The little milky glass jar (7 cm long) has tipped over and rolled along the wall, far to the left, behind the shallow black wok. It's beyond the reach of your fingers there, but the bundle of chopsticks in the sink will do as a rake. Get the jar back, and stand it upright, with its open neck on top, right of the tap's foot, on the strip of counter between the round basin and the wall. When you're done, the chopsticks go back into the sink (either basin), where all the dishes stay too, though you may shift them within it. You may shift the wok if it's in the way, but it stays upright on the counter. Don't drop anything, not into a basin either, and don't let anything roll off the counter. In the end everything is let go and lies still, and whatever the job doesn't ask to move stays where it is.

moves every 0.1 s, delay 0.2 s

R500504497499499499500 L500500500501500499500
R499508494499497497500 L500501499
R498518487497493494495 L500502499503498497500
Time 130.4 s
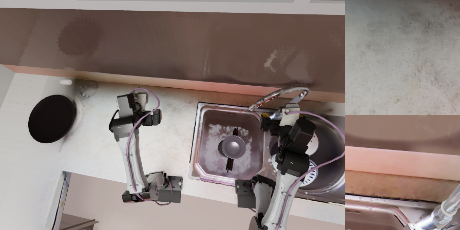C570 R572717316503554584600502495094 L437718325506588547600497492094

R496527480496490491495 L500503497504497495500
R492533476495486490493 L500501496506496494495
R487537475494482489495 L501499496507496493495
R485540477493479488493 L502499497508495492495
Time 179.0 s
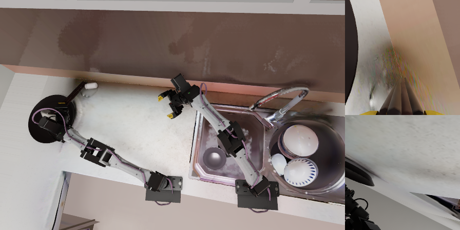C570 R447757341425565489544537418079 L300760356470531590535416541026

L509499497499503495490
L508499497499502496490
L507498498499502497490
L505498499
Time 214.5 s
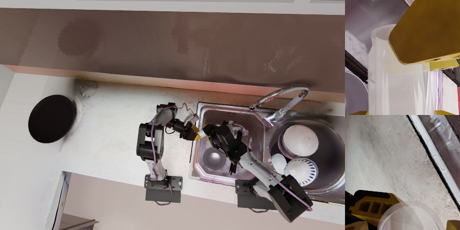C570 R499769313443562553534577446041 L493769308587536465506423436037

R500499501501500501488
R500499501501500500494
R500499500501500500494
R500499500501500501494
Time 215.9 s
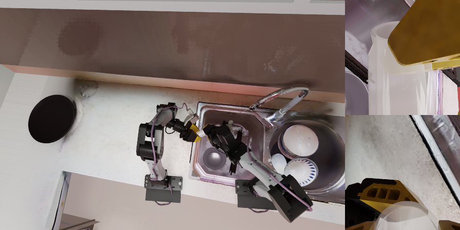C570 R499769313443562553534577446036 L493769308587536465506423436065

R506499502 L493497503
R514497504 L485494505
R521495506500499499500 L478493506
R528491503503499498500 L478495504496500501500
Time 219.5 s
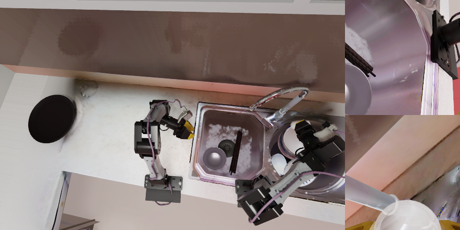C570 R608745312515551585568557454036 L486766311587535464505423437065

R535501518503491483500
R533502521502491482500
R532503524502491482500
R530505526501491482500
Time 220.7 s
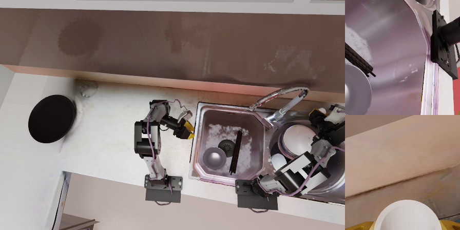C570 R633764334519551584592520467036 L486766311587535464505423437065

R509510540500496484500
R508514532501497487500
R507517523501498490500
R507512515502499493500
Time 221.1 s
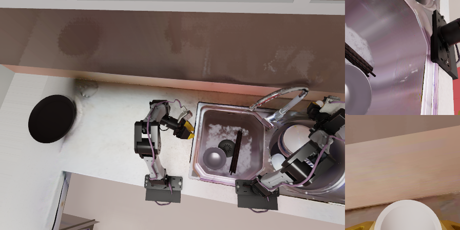C570 R635770345522551583595507471036 L486766311587535464505423437065

R506511510502499495500
R503509508502499496500
R501511507502498498500
R499513505
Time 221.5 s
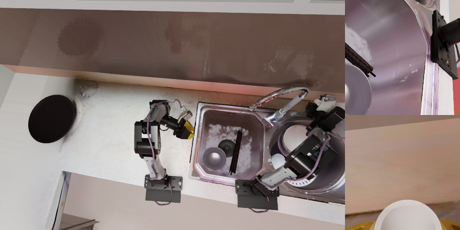C570 R637775347525549583596502471036 L486766311587535464505423437065

R497512504
R496511503
R496511502
R495513502
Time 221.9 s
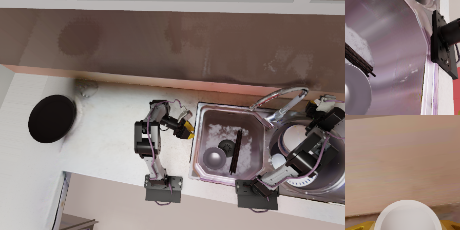C570 R638777348525548584596501470036 L486766311587535464505423437065

R495513502
R496512502
R496511502
R496508502
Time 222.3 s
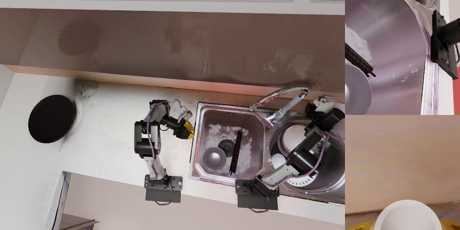C570 R638780348525548584596501470036 L486766311587535464505423437065

R495508502
R495508502
R495508501
R495508501
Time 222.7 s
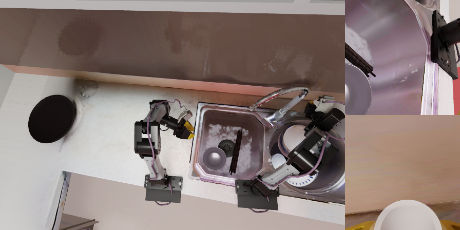C570 R638780348526547584596501470036 L486766311587535464505423437065

R495508501
R495508501
R495508501
R495507500498499502500
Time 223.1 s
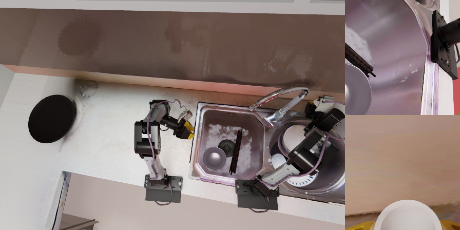C570 R638780348526547585596500471036 L486766311587535464505423437065

R495507499498499502500
R495507499498499502500
R496507498498500502500
R496507498498500502500
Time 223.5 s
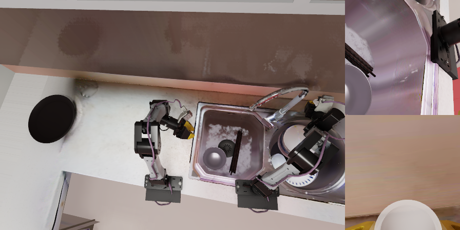C570 R638780349525546585596500472036 L486766311587535464505423437065

R497507498498500503500
R497507498498500502500
R498507497498500502500
R498507497498500502500
R498506497498500502500
R498506497498500502500
R498506498498500502500
R498506498
R498505498
R498505498
R498505498
R498505498
R499505498498500502535
R498505498498500502535
R501497501501500499521
R509476508507500493500
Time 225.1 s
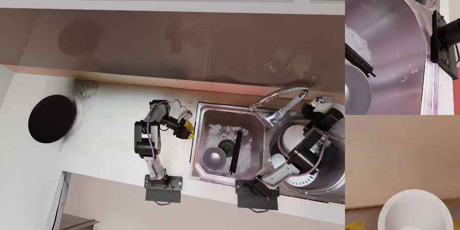C570 R634788346521554581596506472069 L486766311587535464505423437065

R513468512509501491500
R512468512509501491500
R511468507508501492500
R508468501507501493500
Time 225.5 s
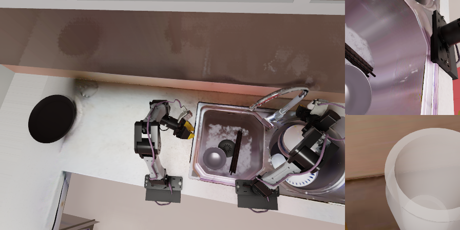C570 R634789346520555581596506472070 L486766311587535464505423437065

R504468490505501495500
R500472478503501497500
R496476469
R496478464
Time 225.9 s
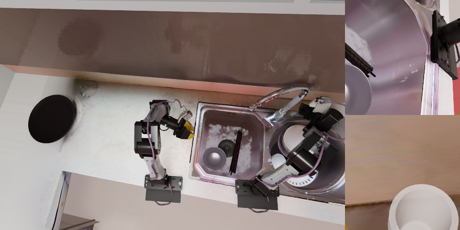C570 R634777345524547585596501472070 L486766311587535464505423437065

R494480463
R492481463497499502500
R490483464497499502500
R490485465497499503500
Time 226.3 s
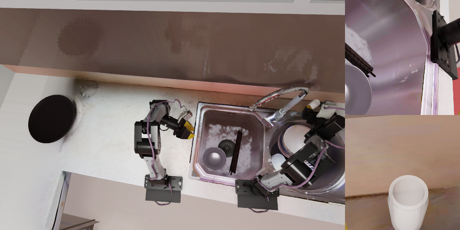C570 R633768336526546585596500471070 L486766311587535464505423437065

R490493471496499504500
R491499477496499504500
R492507484496499504500
R494510488497499504500
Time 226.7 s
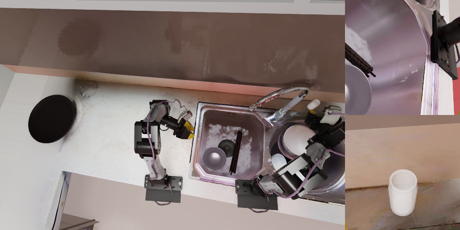C570 R632760328526545585596499472070 L486766311587535464505423437065

R496511491497499504500
R498509493498500503500
R498508493498500502500
R499507494
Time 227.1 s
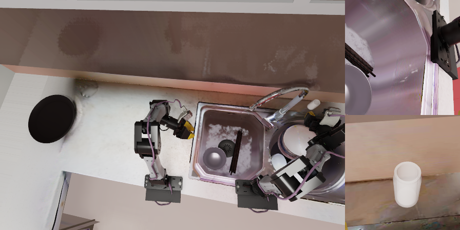C570 R631761327524547585596500473070 L486766311587535464505423437065

R499506495
R499504497
R499502498
hold
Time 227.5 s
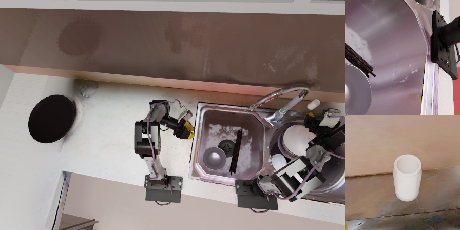C570 R630763326524548584596501473070 L486766311587535464505423437065

hold
hold
hold
hold
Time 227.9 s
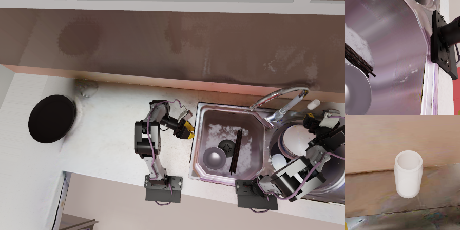C570 R630763326523549584596501473070 L486766311587535464505423437065

hold
hold
hold
hold
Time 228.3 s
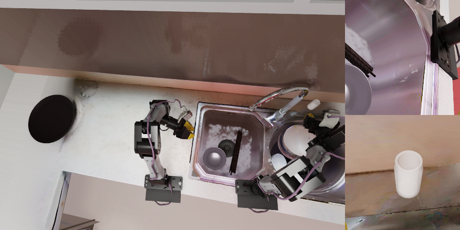C570 R630763326523549584596501473070 L486766311587535464505423437065

hold
hold
hold
hold
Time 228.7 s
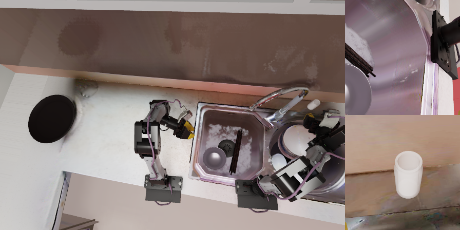C570 R630763326523549584596501473070 L486766311587535464505423437065

hold
hold
hold
hold
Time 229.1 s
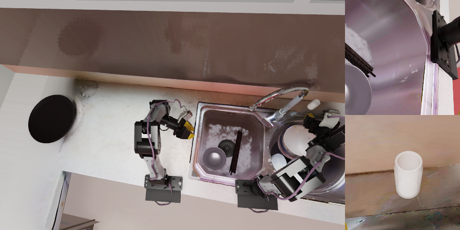C570 R630763326523549584596501473070 L486766311587535464505423437065

done
